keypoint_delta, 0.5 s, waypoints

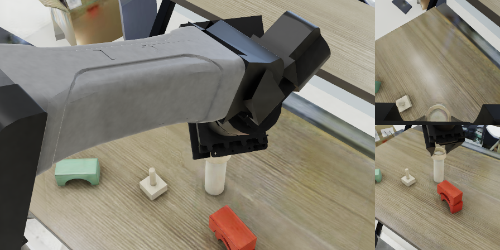R 40 518 398, -14 78 61, 98 2 20, 36. Camera 621, 0 76 65, 100 0 0

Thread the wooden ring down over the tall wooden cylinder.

R496522496506501501492501498
